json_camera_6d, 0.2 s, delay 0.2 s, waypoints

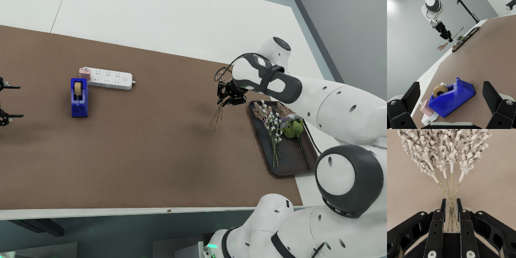R 119 -111 973, -45 44 78, 85 48 21, 21. L -558 -88 748, 95 -3 32, -6 97 24, 88. Camera 851, 27 -50 -82
{"right": {"position": [0.119, -0.111, 0.973], "rotation": [0.284, -0.756, 0.590, 0.849, 0.484, 0.211], "gripper": 0.021}, "left": {"position": [-0.558, -0.088, 0.748], "rotation": [0.320, 0.248, -0.915, -0.055, 0.968, 0.243], "gripper": 0.088}}

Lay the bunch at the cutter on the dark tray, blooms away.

{"right": {"position": [0.265, -0.074, 0.989], "rotation": [-0.068, -0.885, 0.460, 0.845, 0.194, 0.498], "gripper": 0.000}, "left": {"position": [-0.557, -0.087, 0.748], "rotation": [0.324, 0.241, -0.915, -0.054, 0.970, 0.237], "gripper": 0.088}}
